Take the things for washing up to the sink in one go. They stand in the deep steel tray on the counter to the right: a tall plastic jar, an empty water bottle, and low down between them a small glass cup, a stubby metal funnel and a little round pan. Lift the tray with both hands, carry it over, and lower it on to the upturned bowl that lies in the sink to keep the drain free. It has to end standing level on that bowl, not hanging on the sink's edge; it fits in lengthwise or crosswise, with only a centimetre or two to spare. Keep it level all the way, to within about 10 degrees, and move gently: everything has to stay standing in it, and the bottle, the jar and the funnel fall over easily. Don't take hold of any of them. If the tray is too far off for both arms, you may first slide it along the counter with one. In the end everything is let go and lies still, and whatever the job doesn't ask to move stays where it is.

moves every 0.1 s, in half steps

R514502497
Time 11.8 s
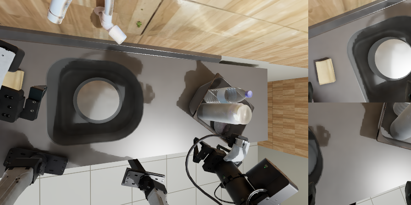C569 R588603218515588545595500468098 L460602265516588545594501465098

R526502497500502500500
R562508492502504500490
R586510490504504501490
R615514486508504498485
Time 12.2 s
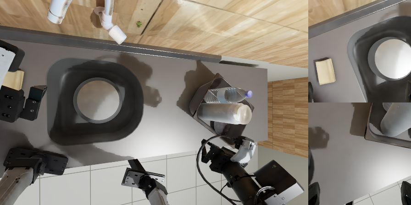C569 R599606215517589542592500461087 L460602265516588545594501465098

R630516487510500498490
R640518487511498496484
R646518488513498493489
R646520488515496493484
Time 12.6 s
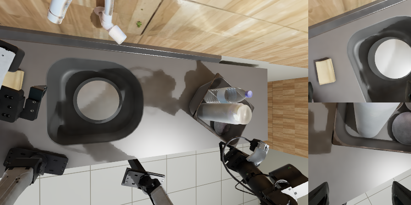C569 R622612210519589542589502455067 L460602265516588545594501465098

R646520488517496491489
R649526490517498491484
R647530490515500491489
R645536493515500491486
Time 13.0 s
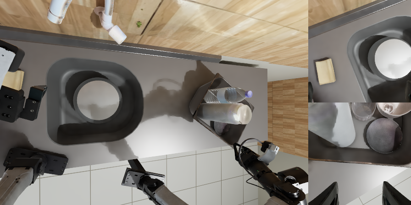C569 R646620205522587544587503451047 L460602265516588545594501465098

R645540493515502493491
R638544496513502493500
R632546499513502493500
R619550504513502493500
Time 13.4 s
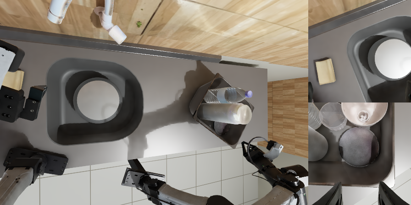C569 R669629203525585546585503448040 L460602265516588545594501465098

R607552508511504496500
R592550511511504496500
R582548515511504496500
R564542516510504498500
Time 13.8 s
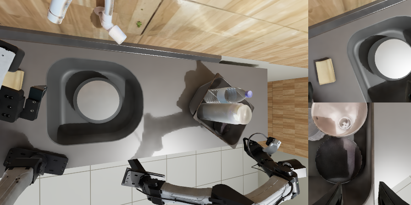C569 R683639204527584547584503446040 L460602265516588545594501465098

R554536518510506498500
R539524515510504500500
R527516513508504500500
R518506511508502500500
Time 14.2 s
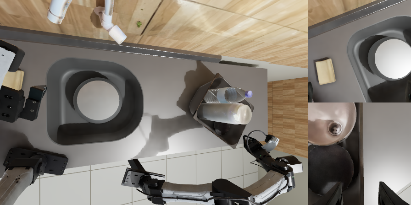C569 R688644206529583547583502444040 L460602265516588545594501465098

R510502508508502500500
R505502507508500500500
R505502507506500501500
R503504506507500503500
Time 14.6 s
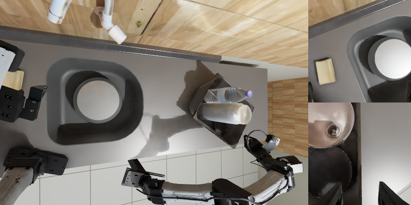C569 R689643206530583548583502444040 L460602265516588545594501465098

R501506506507500503500
R501506504505500503500
R502506502
R502508500
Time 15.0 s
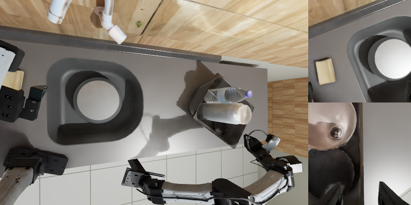C569 R689644207529582550583504444040 L460602265516588545594501465098

R502504500
hold
R502492498
R500492498
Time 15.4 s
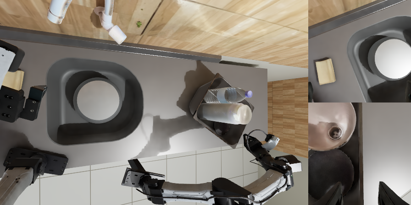C569 R690644207529582550583504444040 L460602265516588545594501465098

R497496496
R497498496
hold
hold
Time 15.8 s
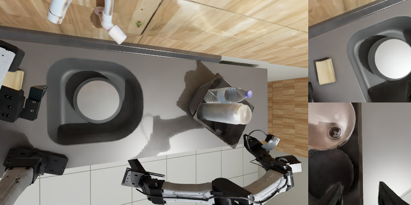C569 R690644207529582550583505444040 L460602265516588545594501465098

hold
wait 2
R502498502
R503496504
R506496509
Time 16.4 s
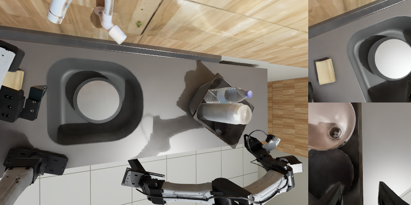C569 R690643207529582550583504444040 L460602265516588545594501465098

R508500511
R509518517
R508538521
R506560523500500508500
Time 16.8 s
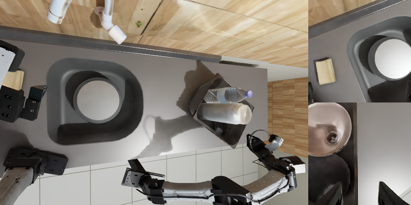C569 R692642207531581550583503444040 L460602265516588545594501465098

R509572525499500506500
R510574529
R510578533
R512574532
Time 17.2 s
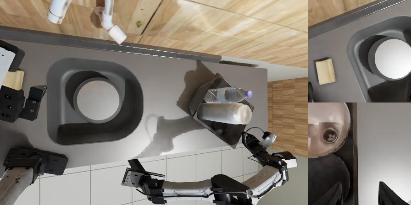C569 R693651209529581550582505444040 L460602265516588545594501465098

R513570528
R512558522498500500473
R510548519498500500473
R505536515498500500486
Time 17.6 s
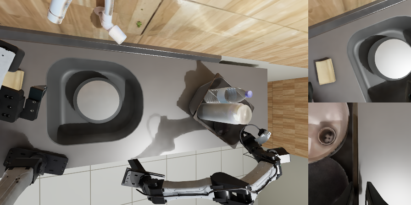C569 R694656212529581551583506444014 L460602265516588545594501465098

R506528511
R503524507
R503524507
R503524507
R503524507
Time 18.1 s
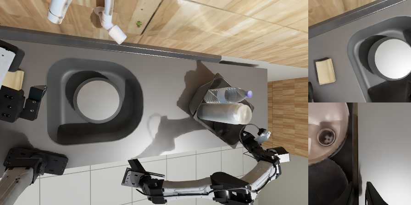C569 R695657212529581551583506444014 L460602265516588545594501465098

R503524506
R501520504
R498514500
R498506498
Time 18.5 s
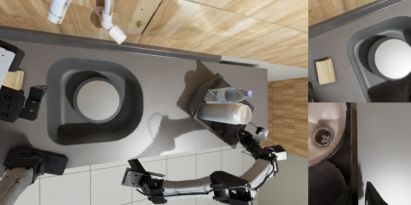C569 R695660213529581550583505444014 L460602265516588545594501465098

hold
hold
hold
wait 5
R498498500500500500486
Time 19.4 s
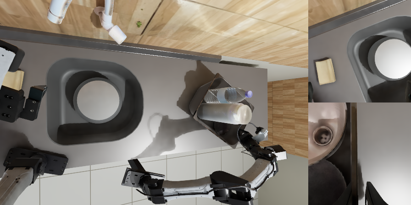C569 R694660213529582550583505444009 L460602265516588545594501465098

R498498500500500500486
R504496497
R504498497
R504496497
R502498498
R500498498
R495498497
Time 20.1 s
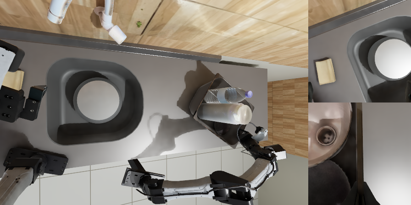C569 R694660214528581551583506444004 L460602265516588545594501465098

R489498496
R481498496
R472498493
R466498492498502500497
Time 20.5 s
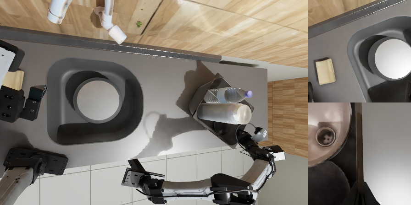C569 R693660213531581551582505442004 L460602265516588545594501465098

R460500491
R452500493
R448500494
R442500495494496503497
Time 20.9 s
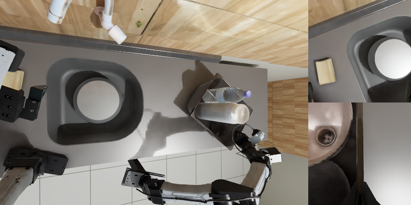C569 R688660211533580550579505439004 L460602265516588545594501465098

R436500498494496503497
R431500499494494503497 L507506497
R427502502496494503497 L517512495
R423500504496492503497 L541526488500504498492
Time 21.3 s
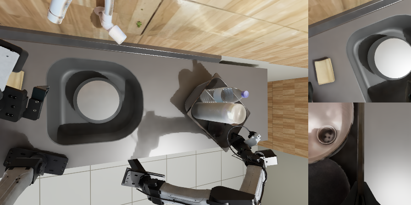C569 R681660208535580548577504436004 L462604265516588544593501464097

R422500507496490503497 L560532482502506498492
R420500507496490503497 L584538482505506495487
R418502508497490505497 L597540488507504495491
R418502508496490503497 L613542497509502494486
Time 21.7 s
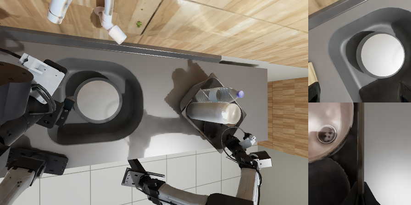C569 R672660207536580547575504434004 L477613260520589541589500455080

R418502508496490503497 L619542506509500492490
R418502506496490503497 L627538512509498492485
R420502505496488503497 L630540520507498493490
R420502505496488503497 L633542525507498493486
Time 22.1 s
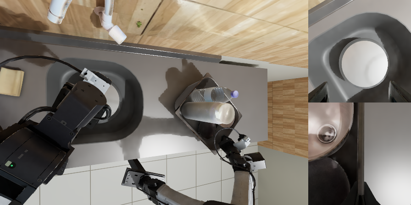C569 R663660206537580546574504433004 L499620258525588541586499448061

R420502505496488503497 L633542525507498493490
R420502505496488503497 L635538527507500493485
R420502505496488503497 L638532529506502491490
R419502503496490503497 L643522532510502488487
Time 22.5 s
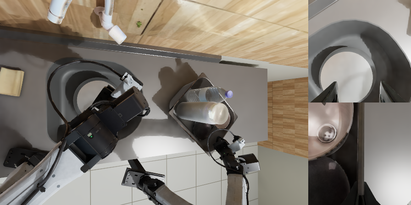C569 R655660205538580546573504432004 L521630260527588539583499444043

R421502503496490503497 L643516532510504488491
R423502502496490503497 L640516530510504488495
R425502504496488503497 L636518529508504490500
R427502504496488503497 L626520529506504491500
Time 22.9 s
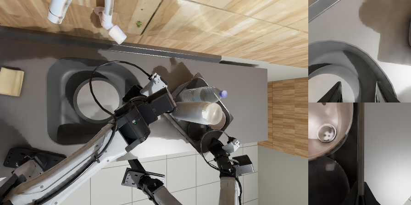C569 R646660204539580545572504431004 L543635263532586539580498440037

R429502503496488503497 L619522526507506493500
R434502505496488503497 L606524524505506493500
R438502504496488503497 L597526520505506495500
R443502503496488503497 L587524516503504495500
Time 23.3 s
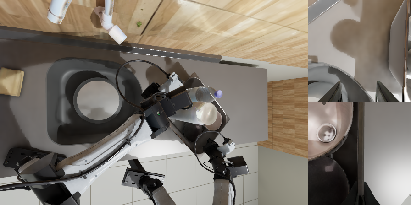C569 R640660203539581544571504430004 L560640266536585539577496437037

R445502502496488503497 L578524514503504495500
R450502503496488503497 L563522512
R454502505496488503497 L552520508502504498500
R460502506496486503497 L538516507
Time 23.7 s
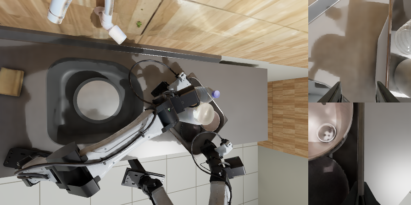C569 R636660203539581544570504429004 L569644268539584539576495435037

R465502507496486503497 L527512503
R467502506496486503497 L516510501
R469502508496486503497 L510508498
R469502508496486503497 L506508497
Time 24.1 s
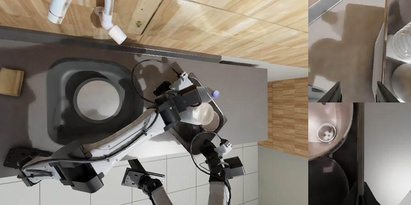C569 R635660203540581544570504429004 L571644269539583539575495435037

R471502508496486503497 L506508497
R471502508496486503497 L506510497
R473502507496486503497 L506510497
R478502504498488502497 L506508497
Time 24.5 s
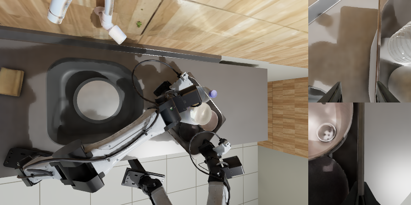C569 R633660203538581544572504431004 L572645269539583539575495434037

R486502503498490500497 L502506500
R494502501500494500497
hold
hold
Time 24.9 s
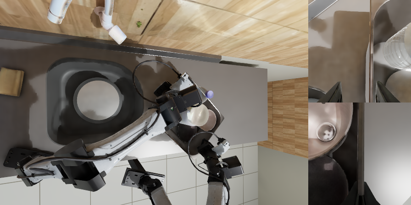C569 R632660204536581545574504433004 L572645268539584539575495434037

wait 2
R504502497
R504502497
R504502497 L504500501
L508500500
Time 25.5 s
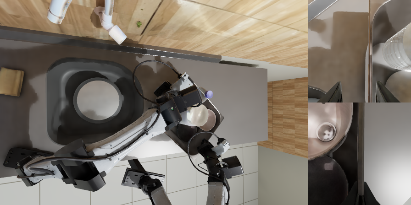C569 R631660204536581546575504434004 L572645269539583539575495434037

R504502497 L517502503500502500500
L521508502
L527522503498504500500
L529536501498506502500
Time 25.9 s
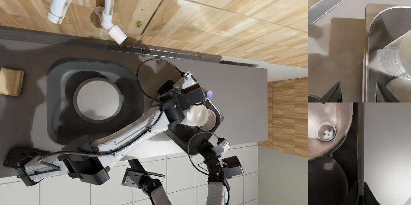C569 R631660204536581546575504434004 L576646270540583539575495434037

L529550501498506502500
L529556501498506502500
L529554505498506498495
L531546510501506496495
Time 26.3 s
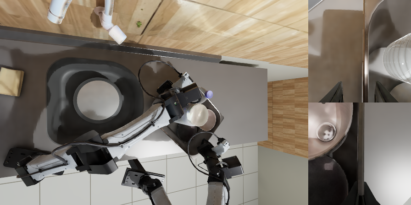C569 R631660204536581546575504434004 L579656271537585537575496433033

L529536513503506493500
L527528513503504493500
L522520510503504493481
L520516508501504496481
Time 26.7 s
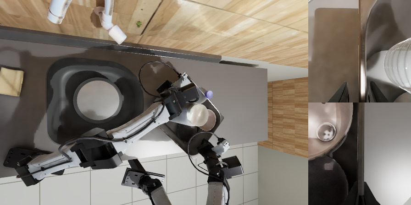C569 R631660204536581546575504434004 L581661272538585537574496433018

L515506505501504496490
L513500504501502496500
L508498500
L508498500
L509498502
L507498503
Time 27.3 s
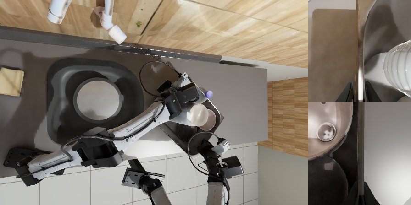C569 R631660204536581546575504434004 L582662272539584537574495432013

L507498503
L504502499
L504502499
hold
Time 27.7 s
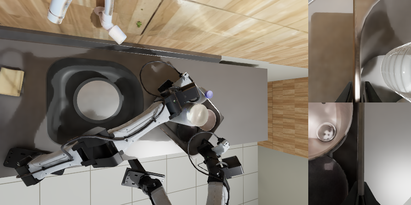C569 R631660204536581546575504434004 L583661272541584537573495432013

L498504498
L498504498
hold
L498504498
L498504498
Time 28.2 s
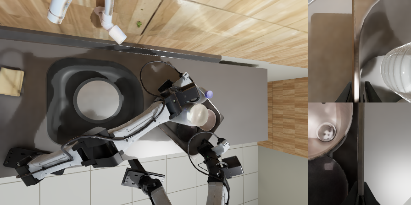C569 R631660204536581546575504434004 L583661273541583537573494432013

L498504498500500500487
L496504499500500500487
L498504498
L498504498
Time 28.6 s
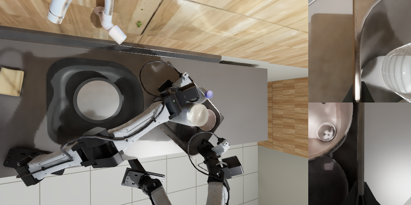C569 R631660204536581546575504434004 L583661273541583538573495432004

L498504498
L498500498
R500500500 L498494498
R500494500 L498484498
R500488500 L496474499
R500478500 L496464499
